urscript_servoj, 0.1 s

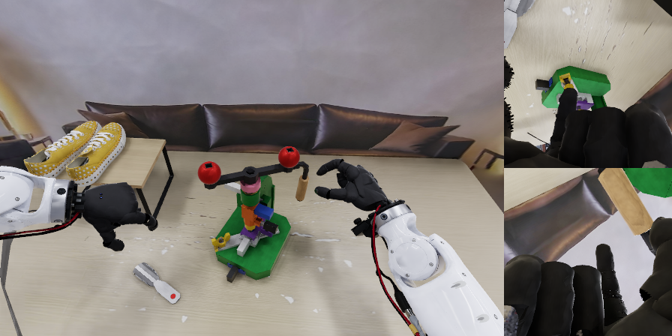R joints -87 -62 80 -86 -22 -21 -3, 528 -173 215, 24 96 -17, -97 24 0, 41, tips -50 -118 198, -29 -167 200, -42 -128 96, -29 -131 86, -8 -124 83. L joints 20 -19 6 -88 58 -39 29, 427 255 160, -20 -18 -96, 63 -77 1, 55, tips -33 116 205, -20 181 192, -28 134 93, -16 135 89, 2 128 78. Camera 83 -17 686, 72 1 -69, 1 -100 -1
servoj([-1.5110, -1.0818, 1.3965, -1.5058, -0.3923, -0.3596, -0.0607]) # right
rq_move(142) # right
set_thumb([-0.050, -0.118, 0.198]) # right
set_index([-0.029, -0.167, 0.200]) # right
set_middle([-0.042, -0.128, 0.096]) # right
set_ring([-0.029, -0.131, 0.086]) # right
set_little([-0.008, -0.124, 0.083]) # right
servoj([0.3525, -0.3301, 0.0985, -1.5289, 1.0200, -0.6812, 0.4978]) # left
rq_move(110) # left
set_thumb([-0.033, 0.116, 0.205]) # left
set_index([-0.020, 0.181, 0.192]) # left
set_middle([-0.028, 0.134, 0.093]) # left
set_ring([-0.016, 0.135, 0.089]) # left
set_little([0.002, 0.128, 0.078]) # left

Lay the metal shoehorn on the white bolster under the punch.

rq_move(136) # right
set_thumb([-0.050, -0.119, 0.198]) # right
set_index([-0.028, -0.166, 0.200]) # right
servoj([0.4070, -0.3690, 0.1299, -1.4495, 1.0998, -0.6310, 0.5873]) # left
rq_move(101) # left
set_thumb([-0.032, 0.116, 0.205]) # left
